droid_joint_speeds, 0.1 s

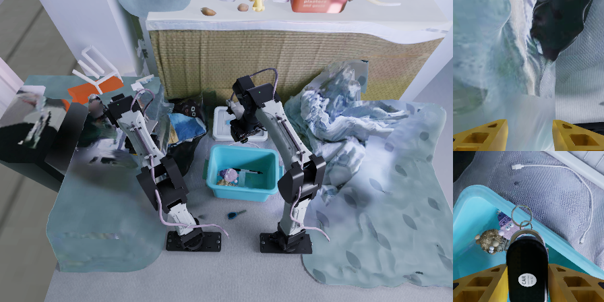R joints 26 104 113 -88 -5 -4, 318 4 248, 13 18 -98, 51 -85 -9, 27. L joints 33 98 100 -92 1 39, 254 332 219, 1 0 -100, -10 -100 0, 32. Camera -188 47 994, 51 1 -86, 2 -100 0

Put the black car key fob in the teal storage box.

[-0.03, -0.07, 0.10, -0.22, -0.07, 0.58, 0.76, 0.00, 0.00, 0.00, 0.00, 0.00, 0.00, 0.65]
